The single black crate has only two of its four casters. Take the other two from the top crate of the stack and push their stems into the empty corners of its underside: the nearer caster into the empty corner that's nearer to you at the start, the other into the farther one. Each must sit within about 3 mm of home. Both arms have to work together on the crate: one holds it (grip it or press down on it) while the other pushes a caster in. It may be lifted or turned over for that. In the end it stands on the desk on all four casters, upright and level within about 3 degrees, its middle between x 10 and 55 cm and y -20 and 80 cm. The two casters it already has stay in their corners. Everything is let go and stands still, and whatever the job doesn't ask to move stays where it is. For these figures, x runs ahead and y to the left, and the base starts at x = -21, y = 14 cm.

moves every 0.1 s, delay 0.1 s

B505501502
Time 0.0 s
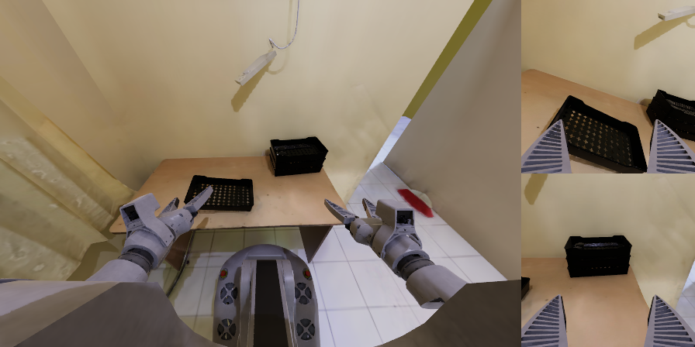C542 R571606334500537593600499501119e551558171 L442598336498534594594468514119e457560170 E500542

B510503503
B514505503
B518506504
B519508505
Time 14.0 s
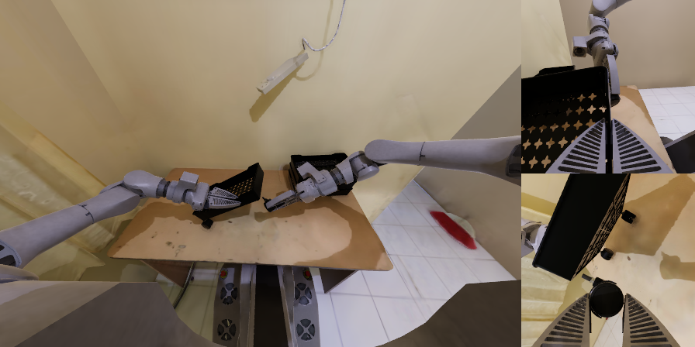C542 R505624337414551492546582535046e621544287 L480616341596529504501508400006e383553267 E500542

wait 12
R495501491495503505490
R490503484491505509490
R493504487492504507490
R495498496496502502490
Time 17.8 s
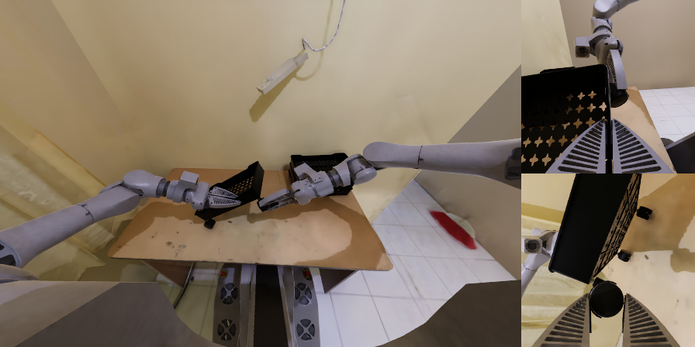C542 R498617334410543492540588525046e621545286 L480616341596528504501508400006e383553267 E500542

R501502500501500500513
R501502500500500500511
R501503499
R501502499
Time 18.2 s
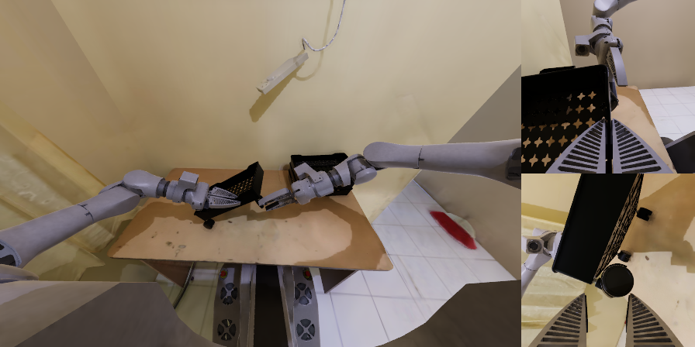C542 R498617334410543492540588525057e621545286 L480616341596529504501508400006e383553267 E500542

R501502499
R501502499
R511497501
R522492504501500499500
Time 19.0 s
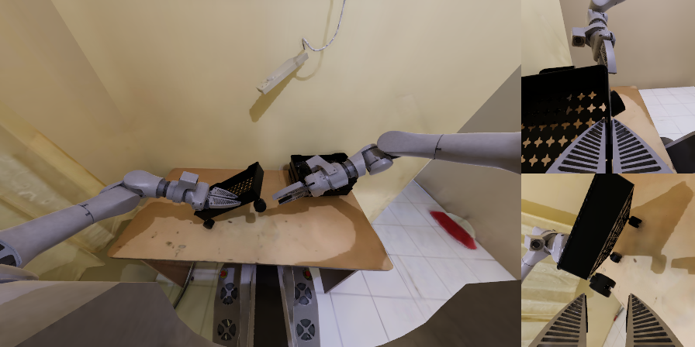C542 R513614341413549493544583534057e623540285 L480616341596529504501508400006e383553267 E500542

R537488555521494488500
R535489555521494488500e494494513
R533491556521494488500e493497512
R534501549518494488500
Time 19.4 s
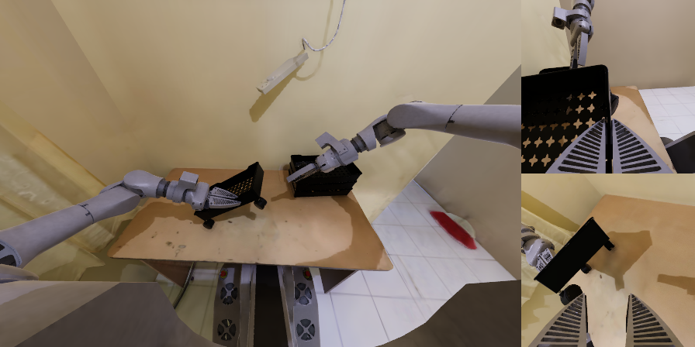C542 R530611363424564504553559560057e621536289 L480616341596529504501508400006e383553267 E500542

R533503552518494489500
R532501556519495490500
R532506555518495491500
R533509553517495491500
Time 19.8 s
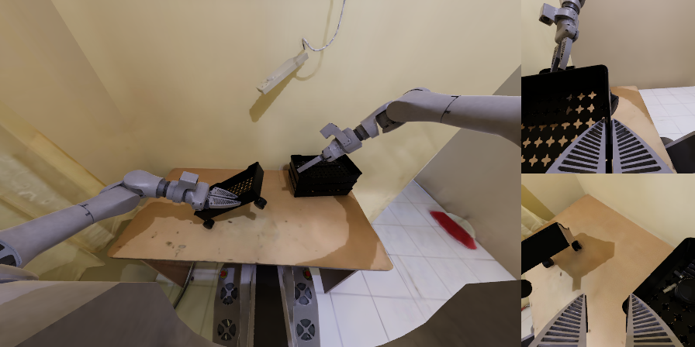C542 R545614384435574516556532577057e619535294 L480616341596529504501508400006e383553267 E500542

R529509546515495491500
R524510539512496492500e490512509
R518508530509497495500e491513507
R513511520506497496500
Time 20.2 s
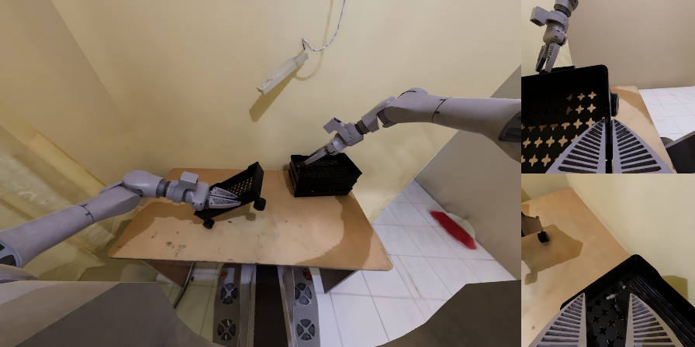C542 R557617403443577528553509584057e615537298 L480616341596529504501508400006e383553267 E500542

R509507514505498497500
R504502510504499499500
R503502505
R501501502
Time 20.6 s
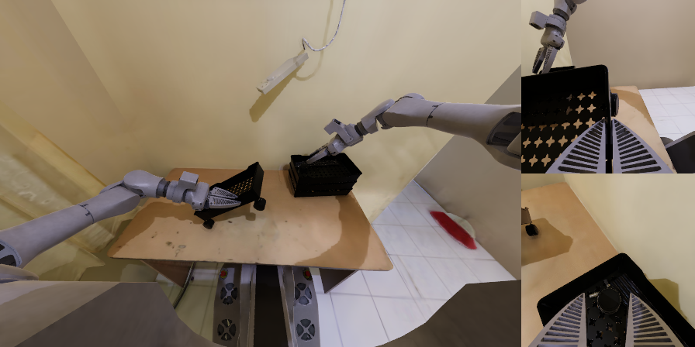C542 R561619409445577532552502586057e613540299 L480616341596529504501508400005e383553267 E500542

hold
hold
R497511503500496499500
R495523506500492499500
R493528505499495500500
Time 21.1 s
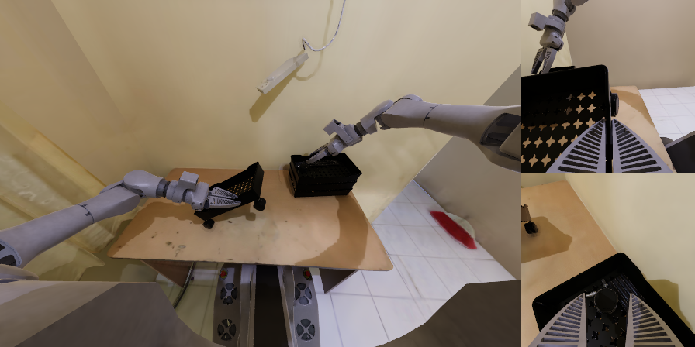C542 R561621410444577531549501587057e611541300 L480616341596529504501508400005e383553267 E500542

R492525503
R493520500
R495516501
R496514501
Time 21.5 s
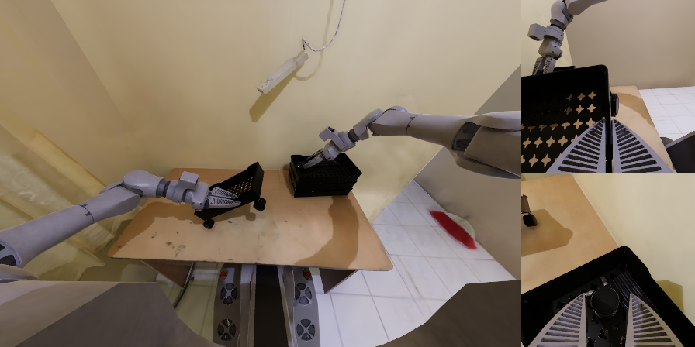C542 R559630411443577529546501589057e605545304 L480616341596529504501508400005e383553267 E500542

R496511500
R497509500
R498508500
R498507500
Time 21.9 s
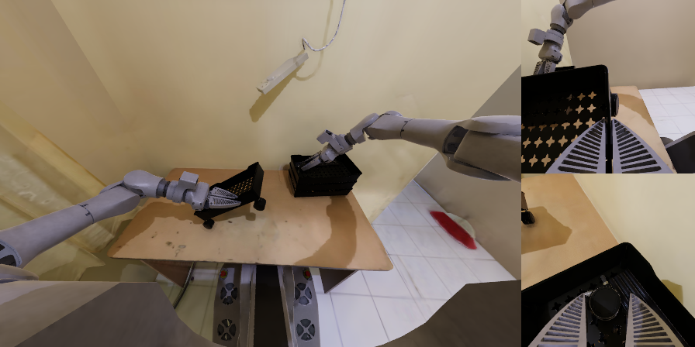C542 R557634412443577528546501589057e603547305 L480616341596529504501508400005e383553267 E500542

R498507501
R498507501
R498505500
R499503499500499500467
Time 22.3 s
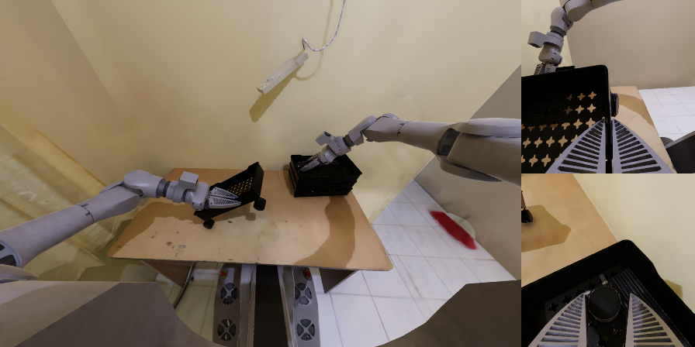C542 R557636412443577529546501589057e602549306 L480616341596529504501508400005e383553267 E500542

R500501499500500500467
R500501499500500499480
R500501499500500499480
R501502499499500500480
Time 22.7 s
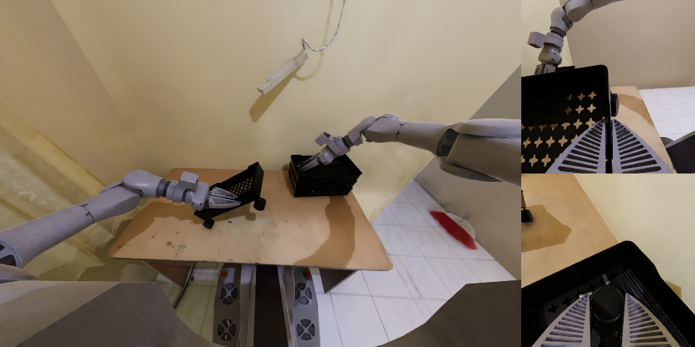C542 R556636412443577529546501589044e602549306 L480616341596529504501508400005e383553267 E500542

R502502499
R502501500
hold
hold
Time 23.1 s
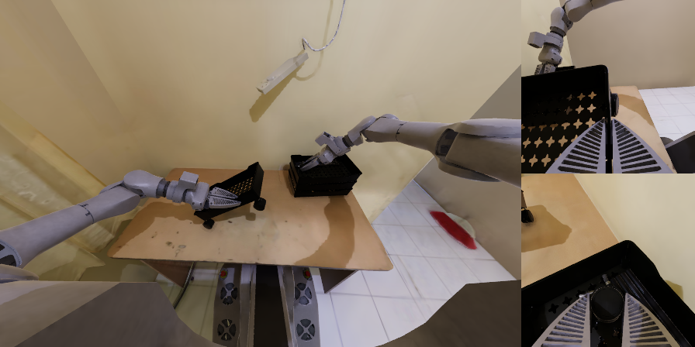C542 R556636412443577528546501589044e602548306 L480616341596529504501508400005e383553267 E500542

hold
R503489499
R506478498
R509459498
R511448497501501501490
R502453493502502505490
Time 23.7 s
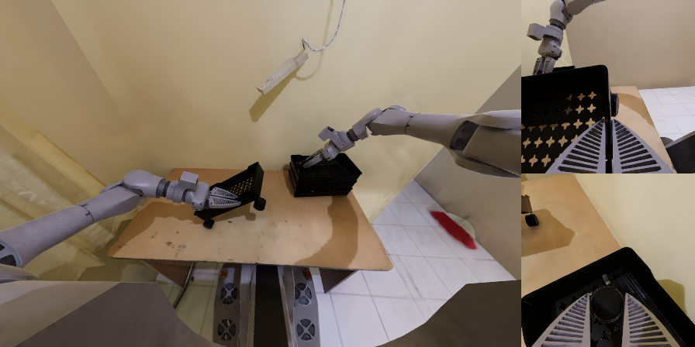C542 R558627410443578528546502589044e607544303 L480616341596529504501508400005e383553267 E500542

R492461489503503509490
R479478483504505513490
R469490477505506517490
R464503469504506519490e523523456
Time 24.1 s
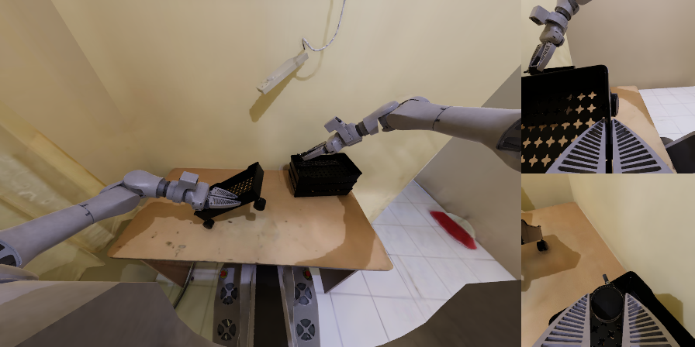C542 R550613405433565536551505586044e618543292 L480616341596529504501508400005e383553267 E500542

R461506469504506519490e518525457
R461515465503505519490
R461513467504505519490
R465512473504506518490
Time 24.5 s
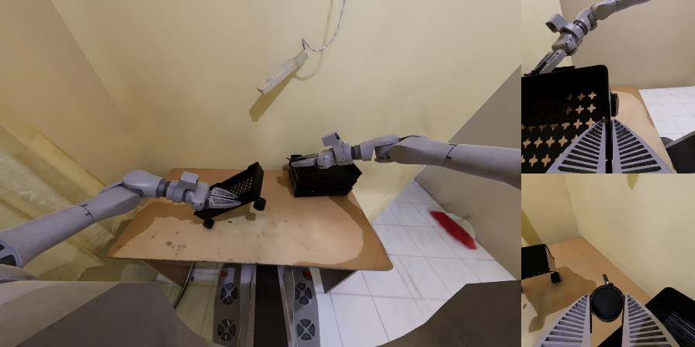C542 R535614395423545545555512583044e624550278 L480616341596529504501508400005e383553267 E500542

R467516474503505518490
R469518477503505517490
R470520479503505516490
R472521481503505516490
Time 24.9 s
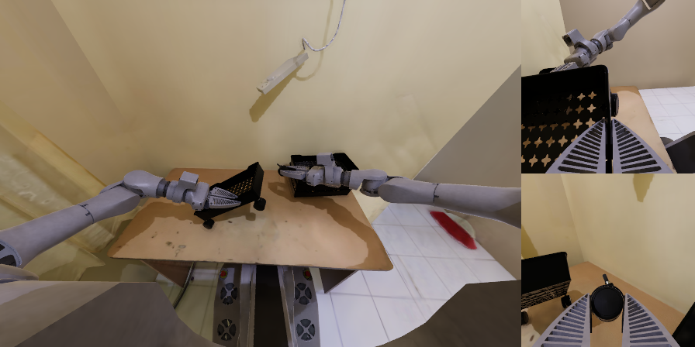C542 R522619387418523553557520579044e623559270 L480616341596529504501508400005e383553267 E500542

R473521481503505516490
R475519483503505514490
R478517486503504512490e474538488
R484513490502503509490e477531490
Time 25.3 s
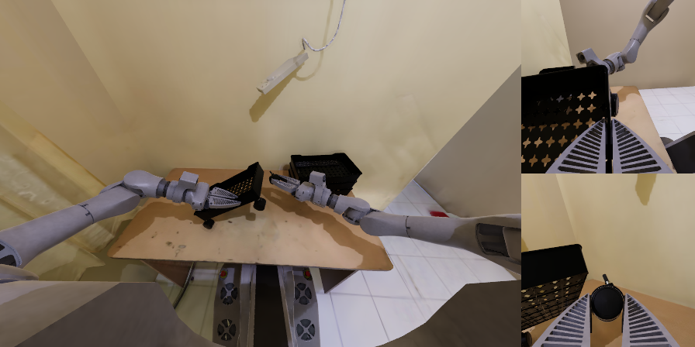C542 R512625381419504559558527577044e616572267 L480616341596529504501508400005e383553267 E500542

R487513489501502507490
R491506494501501505490
R495502498501501504490
R499498502
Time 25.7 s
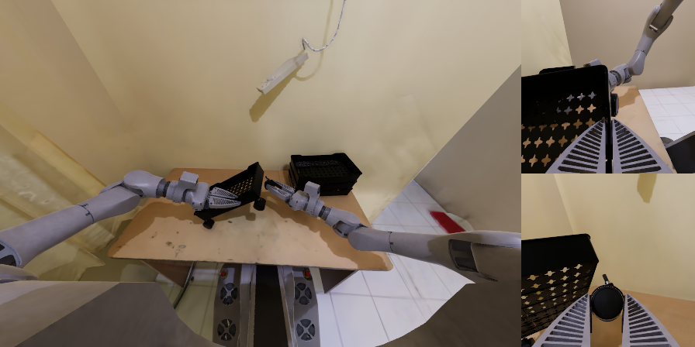C542 R507630376421497561557531576044e609581264 L480616341596529504501508400005e383553267 E500542

R501497503
R502497504
R502497503
R503497503
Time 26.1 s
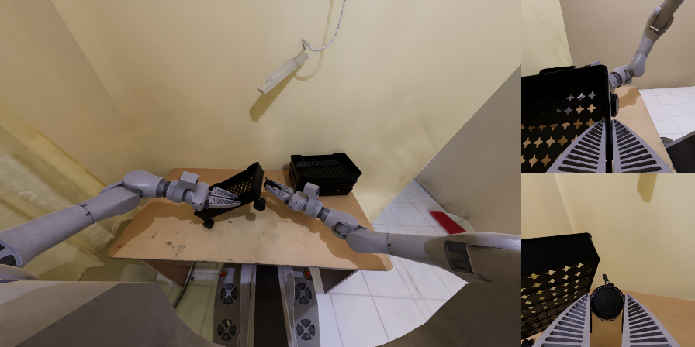C542 R506630376421495561557531576044e608582264 L480616341596529504501508400005e383553267 E500542

R502498502
R501499502
hold
hold
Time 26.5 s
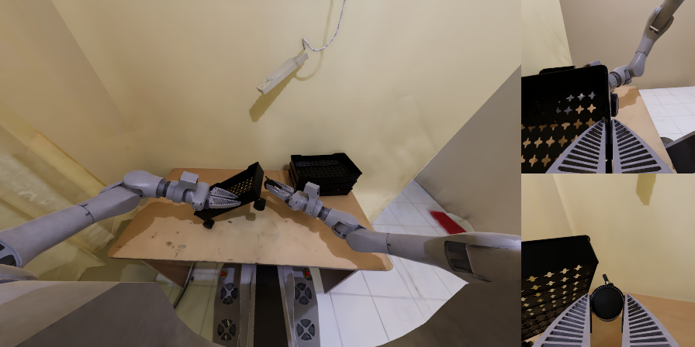C542 R507629377421495561557531576044e607582264 L480616341596529504501508400005e383553267 E500542

hold
R496493500503499498490
R493486500507497497490
R490481501505497498490
R490483504
R489482506504497499490
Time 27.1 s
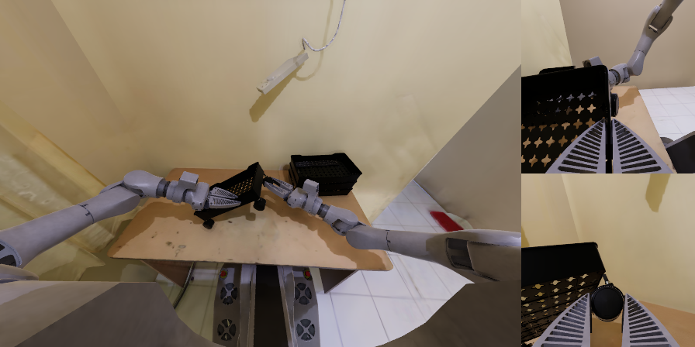C542 R504624377420493559556526579044e608581265 L480616341596529504501508400005e383553267 E500542

R489481507507494499490
R490482508508495499490
R491482507507496500490
R494487504504497500490
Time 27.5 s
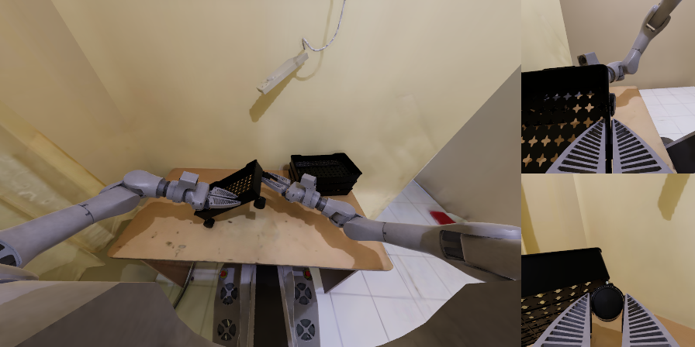C542 R501619379416490554551520584044e607581269 L480616341596529504501508400006e383553267 E500542

R497492503
R498494501 L500501498
R498495501 L501501498
R498495501 L501501498
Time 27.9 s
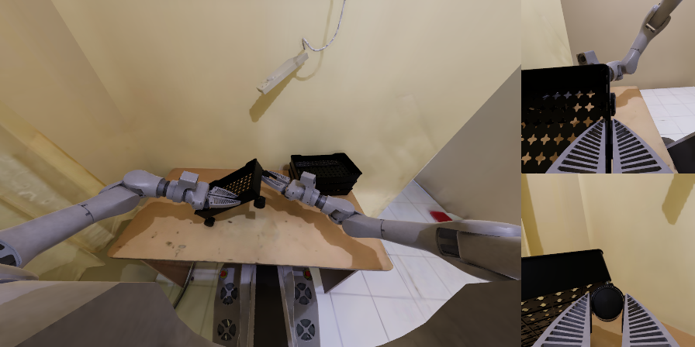C542 R500617380415489552550518585044e606581270 L480616342596529504502509400006e383553267 E500542

R498496501 L500501498
R498498500 L500501497
R499498500 L501501497
R499498500 L501501497
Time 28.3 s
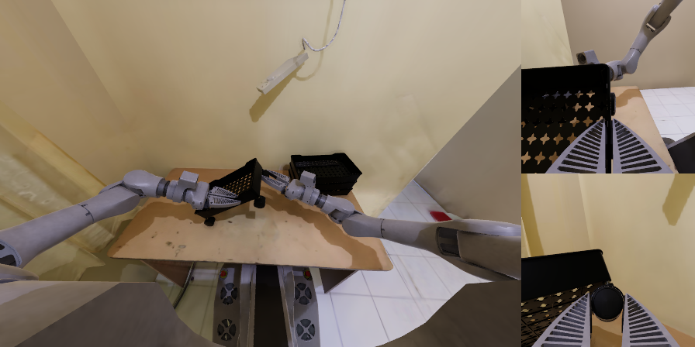C542 R500617380415489552550518585044e606581270 L480616342596528504502509400006e383553267 E500542

R499498500 L500501497
R499498500 L500501497
R499498500 L501501497
R499498500 L501501497
R499498500 L500501497
R499498500 L500501497
R499498500 L501501497
R499498500501500500515 L501501497
R499498500501500500515 L500501497
R499498500501500500513 L500501497
hold
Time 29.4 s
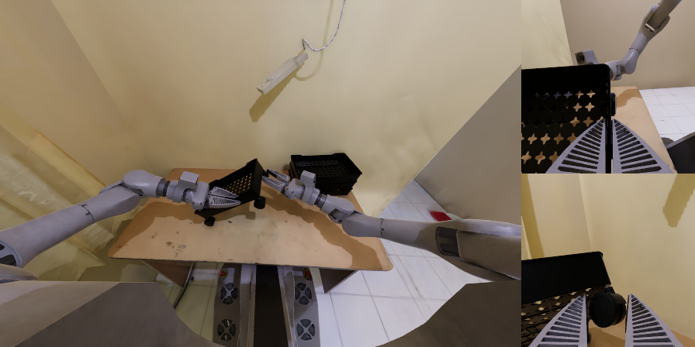C542 R500616380415489552550517585055e606581270 L480616342596528504502509400006e383553267 E500542

hold
hold
hold
R508502495
R517503490
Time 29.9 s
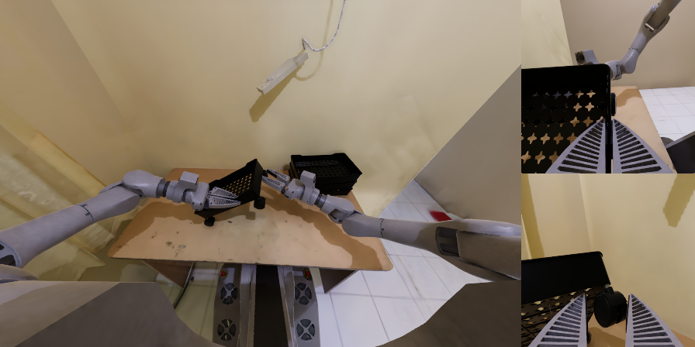C542 R500616380415489552550517585056e606581270 L480616341596529504501508400006e383553267 E500542

R530501484 L505504500500499504495
R540499482 L511509500501499507495
R538491487 L516516499501500512495
R533485493 L520520499501500515495e496486503
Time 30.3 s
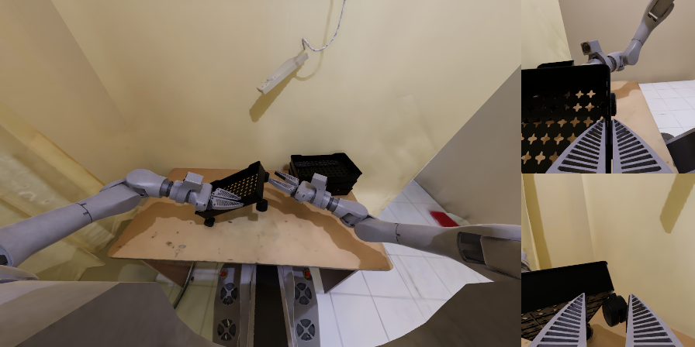C542 R510614374415488551549516586057e612577265 L483619340593536504501509400006e382551266 E500542

R525484497 L521525500501499517495
R520487499 L521528502502499518495
R513492500 L519530502502500518495
R510495501 L519530503503500518495
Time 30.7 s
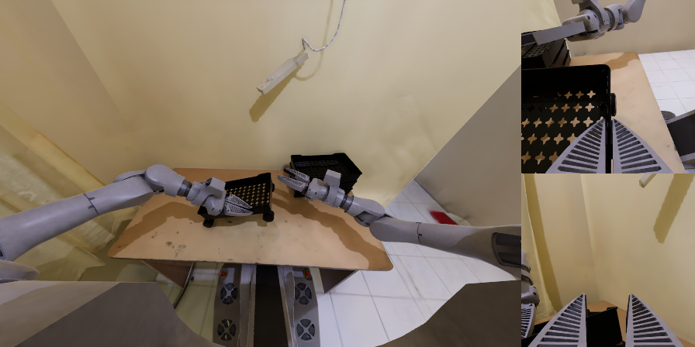C542 R519607372415488552550516585057e618571262 L493634338580560505498511401006e382549269 E500542

R506499501 L517527504503499515495
R503501502 L515524505503499513495e512521513
R502501502 L510518506502500510495e511519511
R502501501e500503496 L510512503501500507495
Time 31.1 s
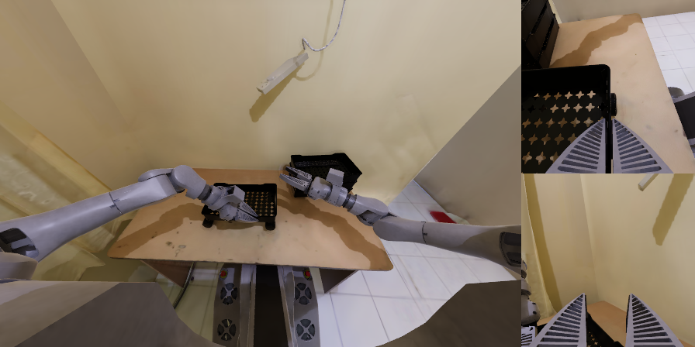C542 R520606372415488552550516585057e619570261 L497646339567574507496513401006e385554273 E500542

R502502502e499503496 L506507504501499504495
R500510496 L504503504501499502495
R500505498 L501502504
L500502504501500502495
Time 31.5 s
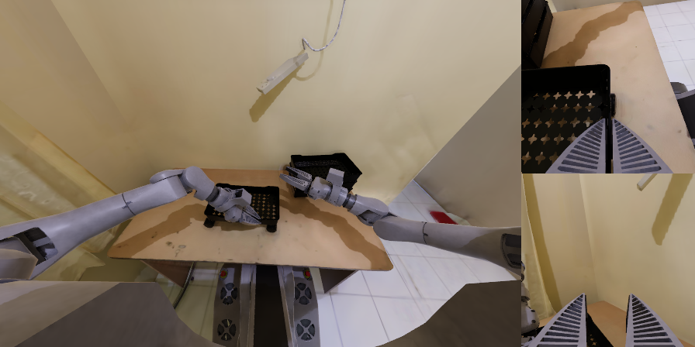C542 R521606372415488552550516585057e619570260 L499649338563577507495513401006e388557275 E500542

L500502504501500502529
L499501504500499501529
L499500503500499500521
L499499503
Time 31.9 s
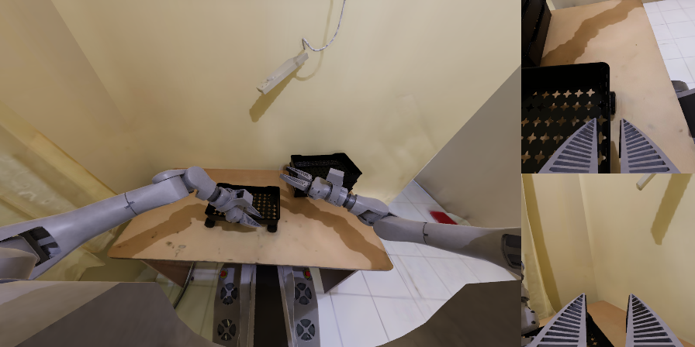C542 R521606372415489552550517585057e619570260 L499650338562578507494514401032e388558276 E500542

L499499503
L499499503
L500499502
L492489500
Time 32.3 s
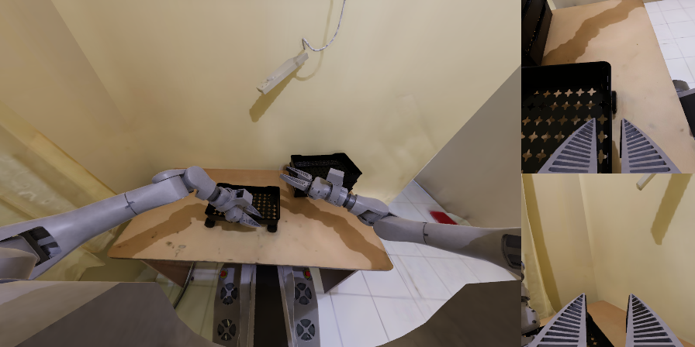C542 R521606372415489552550517585057e619570260 L499650339562578508494514401032e388557276 E500542

L484478499
L479470496
L479464494
L483469495
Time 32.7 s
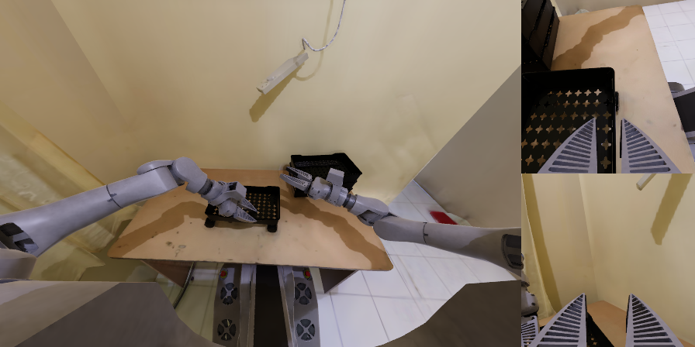C542 R521606372415489552550517585057e619570260 L493636340562578509495515401032e384550273 E500542

L486477495
L491485496e496494493
L494490497e498500494
L499499494
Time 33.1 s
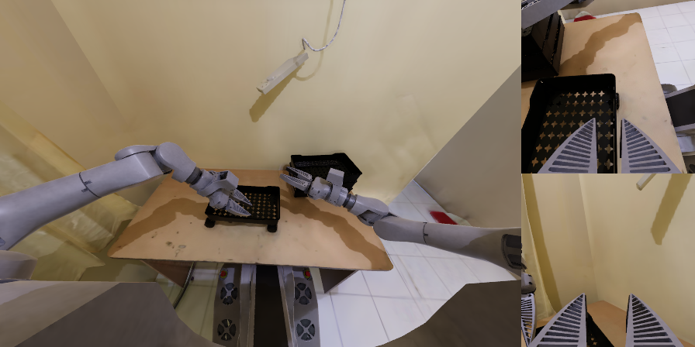C542 R521606372415489552550517585057e619570260 L489629340562578509495515401032e381544270 E500542

L500501496
L500501498
L500501498
L500501498
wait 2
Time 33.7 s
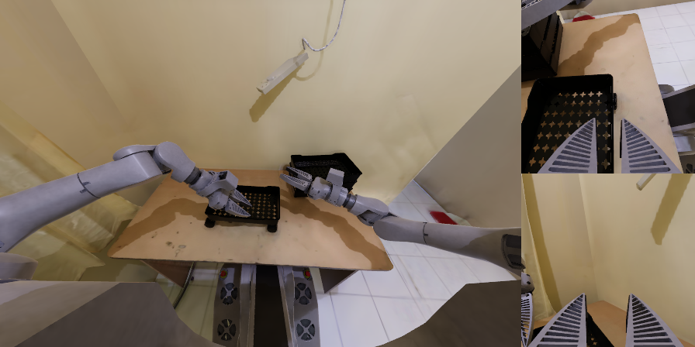C542 R521606372415489552550517585057e619570260 L489628338562578508495514401032e381544270 E500542

hold
hold
hold
hold
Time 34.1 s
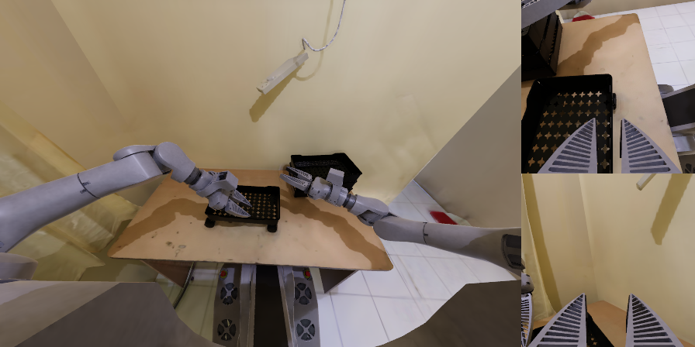C542 R521606372415489552550517585057e619570260 L489629338562578508495514401032e381544270 E500542

hold
hold
hold
hold
